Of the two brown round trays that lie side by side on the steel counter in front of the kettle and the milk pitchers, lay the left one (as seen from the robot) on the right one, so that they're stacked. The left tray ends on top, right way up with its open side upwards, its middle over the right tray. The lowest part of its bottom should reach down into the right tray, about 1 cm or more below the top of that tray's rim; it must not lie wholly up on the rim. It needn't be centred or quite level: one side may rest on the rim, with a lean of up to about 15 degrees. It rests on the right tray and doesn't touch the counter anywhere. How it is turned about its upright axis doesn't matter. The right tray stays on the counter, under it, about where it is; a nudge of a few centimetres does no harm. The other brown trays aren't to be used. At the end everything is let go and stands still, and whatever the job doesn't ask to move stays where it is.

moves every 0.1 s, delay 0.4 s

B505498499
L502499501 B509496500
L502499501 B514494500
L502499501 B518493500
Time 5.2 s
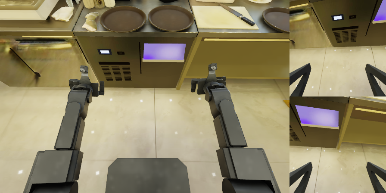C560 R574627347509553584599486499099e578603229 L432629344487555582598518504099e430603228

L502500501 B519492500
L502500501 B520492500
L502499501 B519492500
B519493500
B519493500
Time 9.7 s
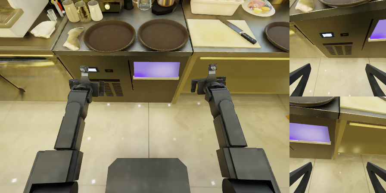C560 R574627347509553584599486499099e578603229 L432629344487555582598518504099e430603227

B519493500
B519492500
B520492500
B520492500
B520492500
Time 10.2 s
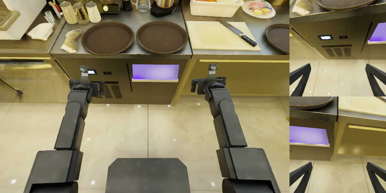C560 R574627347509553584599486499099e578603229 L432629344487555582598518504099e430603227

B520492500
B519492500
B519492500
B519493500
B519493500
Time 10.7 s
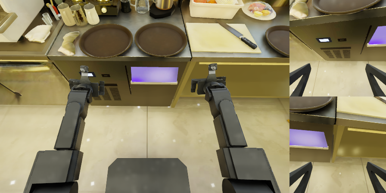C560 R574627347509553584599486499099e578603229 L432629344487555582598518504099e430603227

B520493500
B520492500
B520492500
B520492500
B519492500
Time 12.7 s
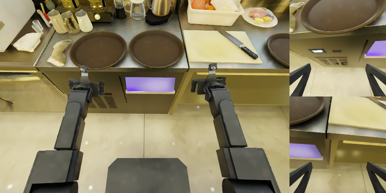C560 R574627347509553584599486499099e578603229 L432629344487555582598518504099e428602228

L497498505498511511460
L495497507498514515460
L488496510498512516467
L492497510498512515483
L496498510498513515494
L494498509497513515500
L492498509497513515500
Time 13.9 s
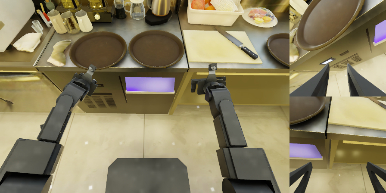C560 R574627347509553584599486499099e578603229 L431627349496558582577553466031e411593236

L492498509498513515500
L492498509498513515500
L490498508497512515500
L490498508497512515500
L491497509498512515500
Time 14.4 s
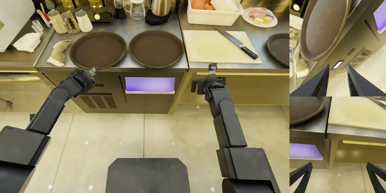C560 R574627347509553584599486499099e578603229 L429626353501560580549569447031e402585243

L491498508498512515500
L491498508497512514500
L491498506498507509500
L490497507499507510500
L491499506498510513500
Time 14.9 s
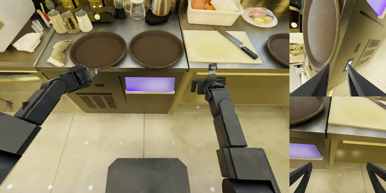C560 R574627347509553584599486499099e578603229 L428626356504564576517575436031e396577251

L491499505498507510500
L491496505500501504500
L493500501
L495502499
L495502499
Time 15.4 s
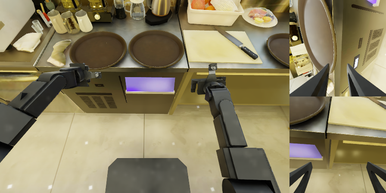C560 R573627347509553584599486499099e578603229 L427625359505567574497575433031e394573256

L495501499
L496501499
L496500500
hold
hold
hold
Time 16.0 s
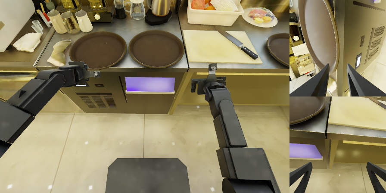C560 R573627347509553584599486499099e578603229 L426625359504567574497575433031e393571257

hold
L504508511
L508515519
L509516518
L516515515
L511513514
L506510514
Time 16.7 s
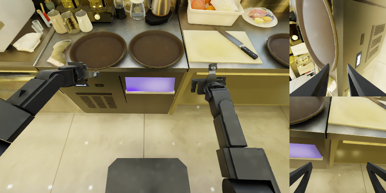C560 R574627347509553584599486499099e578603229 L422627362501567574496574433031e394571259

L508506511
L510506508500501499489
L510507507500501499489
L510506507500501499494
L510506507
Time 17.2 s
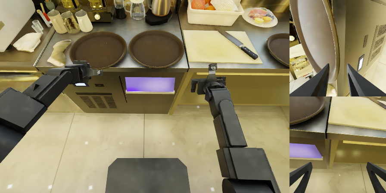C560 R574627347509553584599486499099e578603229 L424633368502567574496574433029e400572265

L510506507500501499493
L509507506500501499493
L510505504500501499495
L509504502500500499487
L510502501500501499487
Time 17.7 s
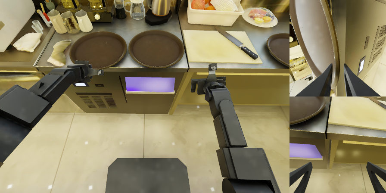C560 R574627347509553584599486499099e578603229 L424636371502567574496574433016e402572268

L510503500499501499493
L510503500499501499493
L510503500499501499493
L509503499
L508503499
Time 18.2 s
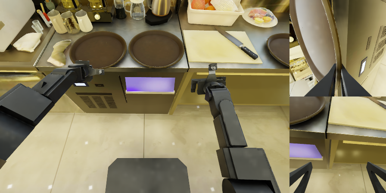C560 R574627347509553584599486499099e578603229 L425636372502566575496575434008e403572269

L507501499
L505501500
L504500499
L503500500
L502500500
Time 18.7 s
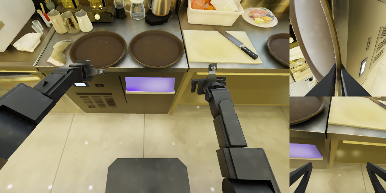C560 R574627347509553584599486499099e578603229 L426636372503566575496575434007e404572269

L502500500
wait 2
L501493497503500500493
L500486496505500500493
L499476491505500499493
L494465490506499499493
L489458495507499500493
L487454502507499501493
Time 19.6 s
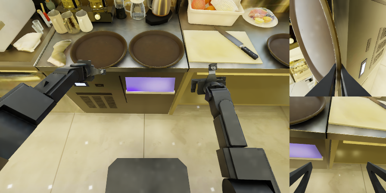C560 R574627347509553584599486499099e578603229 L429636371503566575495575434008e403573268

L488457511507499500493
L488464513508498500493
L487472512506498500493
L487473512506498500493
L487473512506498500493
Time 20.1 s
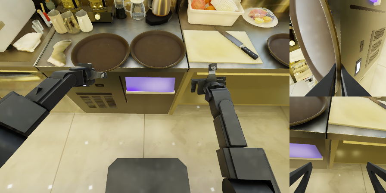C560 R574627347509553584599486499099e578603229 L431630364506567574495575434007e399573262

L487473513507498501493
L488477511505498501493
L494485507503499500493
L498492504
L500498500
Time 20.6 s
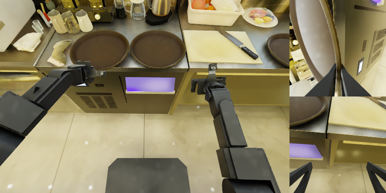C560 R574627347509553584599486499099e578603229 L429628365505565576496576435007e398573262

hold
hold
L514496500496501501493
L528491501493502501493
L534487505495504500493
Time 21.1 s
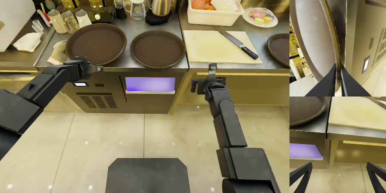C560 R574627347509553584599486499099e578603229 L428624367504562578496578438007e397571263

L545488509500506498493
L551497506501506498493
L552505502499505499493
L538506500499504500493
L537502502500505500493
L538500505501504500493
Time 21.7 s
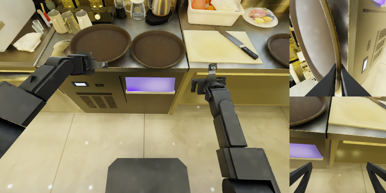C560 R574627347509553584599486499099e578603229 L438620369505567574494574433007e400571267

L545500505500505500493
L541502503500504499493
L537505502499504500493
L533508502499503501493
L540508504499503501493
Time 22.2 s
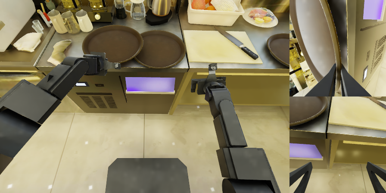C560 R574627347509553584599486499099e578603229 L453621370509568573490574433007e408574272

L536505502499503500493
L538504502499504500493
L536505503499504501493
L542506505499504501493
L537505502499504500493
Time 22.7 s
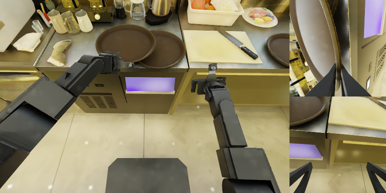C560 R574627347509553584599486499099e578603229 L470621371514568572487574434007e417575277

L536505501499504501493
L535507502499503502493
L543505504499504501493
L537503501500504500493
L536504501499504500493
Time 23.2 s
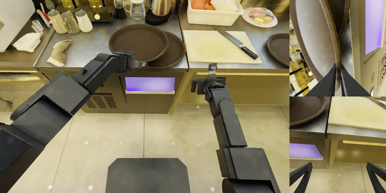C560 R574627347509553584599486499099e578603229 L483622372518568571483574434007e426576282

L531509501498503501493
L531509502498503502493
L526506500499503501493
L522508499499502501493
L517511499498502502493
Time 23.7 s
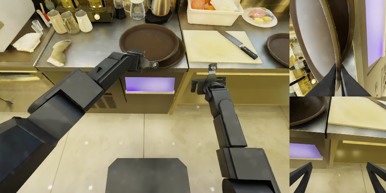C560 R574627347509553584599486499099e578603229 L496623375520568570481573434007e435575286

L516513499497502502493
L515509499498502502493
L512508498
L511508498
L510510498498501502493
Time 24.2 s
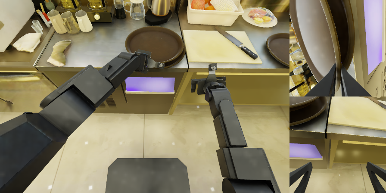C560 R574627347509553584599486499099e578603229 L503626375521570568479572433007e441574288

L510512497498501502493
L510512496
L507511496
L506509495
L507508495
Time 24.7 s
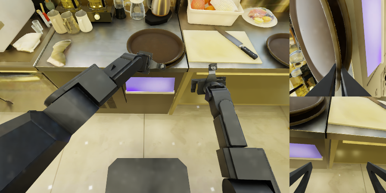C560 R574627347509553584599486499099e578603229 L505628376521570568479571433007e444574289

L506508495
L506508495
L507508495
L506506495
L504504496
L501503498
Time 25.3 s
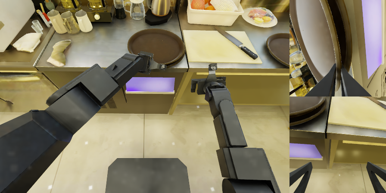C560 R574627347509553584599486499099e578603229 L505629376520570568478571433007e445574290

L500503498
L501501498
L501501498
L501502498
L501502498
L501501498
L501501498
L501501499
L500502499
hold
L501499499500501500515
L501498500500501500515
L500495497500500500514
L497492495
L495484490
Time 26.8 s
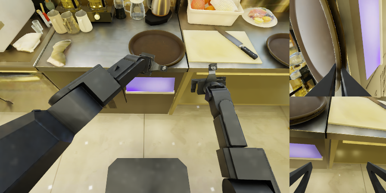C560 R574627347509553584599486499099e578603229 L506631375520571567477570433008e446574290

L491480484
L484473480
L480469477
L483470477
L486472478
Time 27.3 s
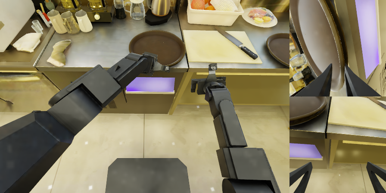C560 R574627347509553584599486499099e578603229 L509626371521571567476570433021e444575288

L489483488
L490492497
L488500501
L488501501
L488501501
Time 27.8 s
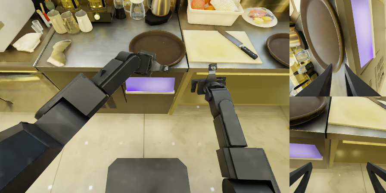C560 R574627347509553584599486499099e578603229 L506614360522570567476571434021e436579282

L488501501
L490502500
L494502499
hold
hold
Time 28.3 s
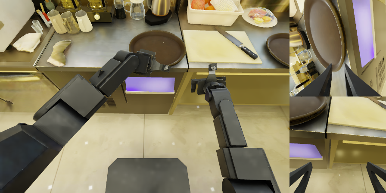C560 R574627347509553584599486499099e578603229 L504613361522570568477571434021e435580282

hold
hold
hold
hold
hold
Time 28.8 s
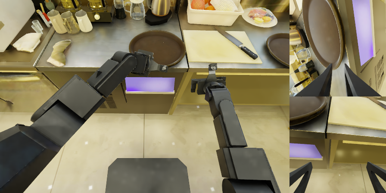C560 R574627347509553584599486499099e578603229 L503614361521570568477571433021e434580281

hold
hold
hold
hold
hold
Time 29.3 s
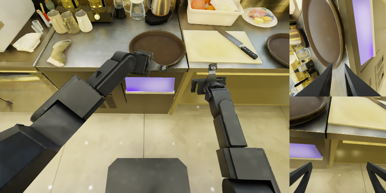C560 R574627347509553584599486499099e578603229 L503614361521570568477571433021e434580281

hold
hold
hold
hold
hold
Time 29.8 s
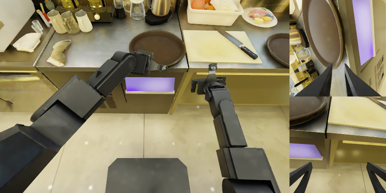C560 R574627347509553584599486499099e578603229 L503614361521570568477571433021e434580281

done
